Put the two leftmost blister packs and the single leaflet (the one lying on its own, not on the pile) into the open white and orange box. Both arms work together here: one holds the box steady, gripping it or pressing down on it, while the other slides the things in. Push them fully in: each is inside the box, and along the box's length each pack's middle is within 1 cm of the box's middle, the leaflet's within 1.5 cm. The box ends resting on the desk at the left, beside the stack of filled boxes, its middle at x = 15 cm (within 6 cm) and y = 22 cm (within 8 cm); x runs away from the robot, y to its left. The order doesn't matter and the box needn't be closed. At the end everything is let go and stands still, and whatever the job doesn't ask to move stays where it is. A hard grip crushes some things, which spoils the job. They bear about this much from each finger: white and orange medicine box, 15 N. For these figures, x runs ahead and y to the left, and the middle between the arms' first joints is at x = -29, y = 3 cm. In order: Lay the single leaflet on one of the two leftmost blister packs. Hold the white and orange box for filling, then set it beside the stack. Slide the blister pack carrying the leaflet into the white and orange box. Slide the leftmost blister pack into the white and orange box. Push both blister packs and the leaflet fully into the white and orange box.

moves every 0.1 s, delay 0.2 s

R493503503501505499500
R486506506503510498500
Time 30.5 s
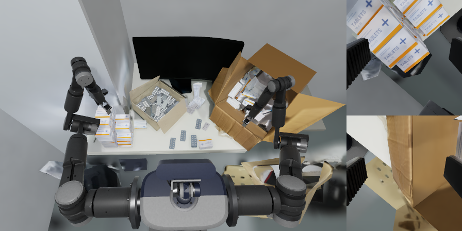C561 R610772386498600498574503567074e637750346 L411734388499600501574501432075e380716360

R472514511503518500492
R461521516503526502493e474513500
R453527516503528502489e470516498
R455531517503529501494
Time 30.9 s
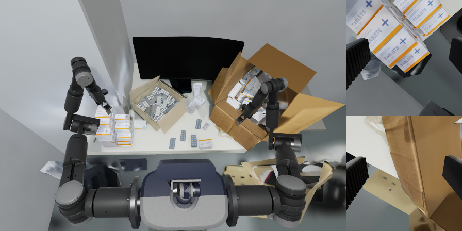C561 R602776390499600502588500548070e630754346 L411734388499600501574501432075e380716360

R452533516503529501490
R450535516502529501494
R451536515502528501491
R452537514503528501495
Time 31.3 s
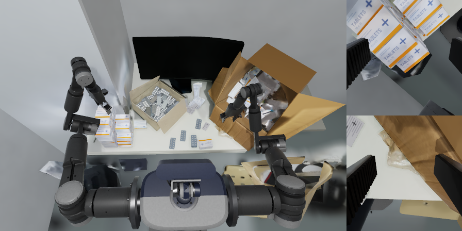C561 R584789399501600508600499501057e614761344 L411734388499600501574501432075e380716360

R455538513502525500491
R457538511501523500495e461506489
R468527507501517500495e474503493
R480518504501510500500
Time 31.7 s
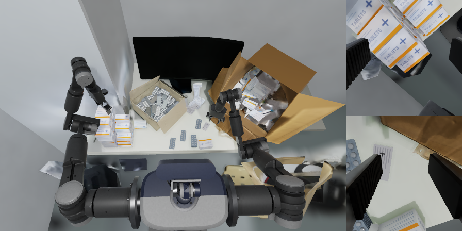C561 R566805406505599511591500459046e595767340 L411734388499600501574501432075e380716360

R490509502500505500500
R497502499
hold
hold
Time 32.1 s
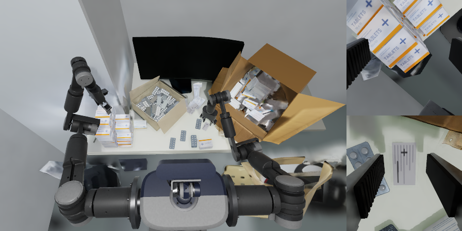C561 R558812407507599511584500446044e588768337 L411734388499600501574501432075e380716360

hold
R500503502
R500506502
R501511502501500500500
R502516502
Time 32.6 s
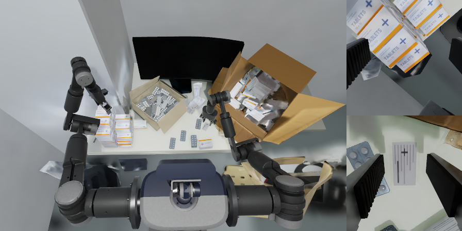C561 R558813407507599511584500446044e588768337 L411734388499600501574501432075e380716360

R501517501
R501515501500501500500
R501510500
R501506499e507501501
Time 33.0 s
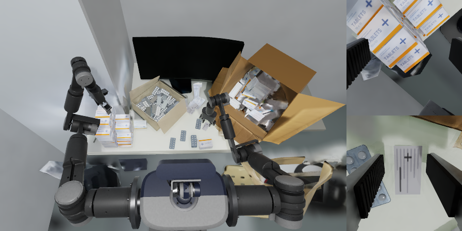C561 R558818409507599512584501446044e588770336 L411734388499600501574501432075e380716360

R501504500e507499502
R502503500
hold
hold
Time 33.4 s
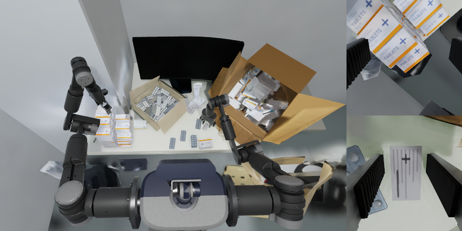C561 R559822408507599512584500446044e590770335 L411734388499600501574501432075e380716360

hold
hold
R500501500
R500501500499501500500
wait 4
